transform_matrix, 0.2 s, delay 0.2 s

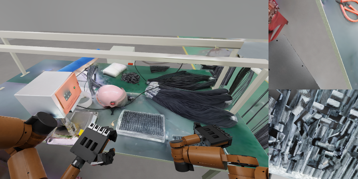R 485 -512 17, -4 -13 -99, 37 92 -14, 36, tips -95 -78 144, -96 -114 146, -70 -130 148, -38 -91 42, -19 -109 35. L 397 115 159, 17 -37 -92, 98 17 11, 41, tips -94 77 146, -98 118 149, -73 135 148, -37 90 43, -19 109 34. Base. Head 0 39. Camera 95 -1 787, 78 0 -63, 0 -100 0
right matrix: -0.928 0.371 -0.041 0.485 0.373 0.918 -0.133 -0.512 -0.012 -0.139 -0.990 0.017; gripper: 0.036; thumb: -0.095 -0.078 0.144; index: -0.096 -0.114 0.146; middle: -0.070 -0.130 0.148; ring: -0.038 -0.091 0.042; little: -0.019 -0.109 0.035
left matrix: -0.111 0.980 0.166 0.397 0.916 0.166 -0.367 0.115 -0.387 0.111 -0.915 0.159; gripper: 0.041; thumb: -0.094 0.077 0.146; index: -0.098 0.118 0.149; middle: -0.073 0.135 0.148; ring: -0.037 0.090 0.043; little: -0.019 0.109 0.034
base: 0.000 0.000 0.000
head: 0.000 0.685

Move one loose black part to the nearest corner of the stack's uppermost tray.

right matrix: -0.928 0.371 -0.039 0.486 0.373 0.918 -0.133 -0.511 -0.014 -0.138 -0.990 0.015; gripper: 0.026; thumb: -0.095 -0.080 0.143; index: -0.092 -0.107 0.142; middle: -0.065 -0.121 0.144
left matrix: -0.113 0.980 0.166 0.397 0.916 0.167 -0.366 0.116 -0.386 0.111 -0.916 0.159; gripper: 0.040; thumb: -0.095 0.077 0.146; ring: -0.037 0.091 0.043; little: -0.018 0.109 0.035
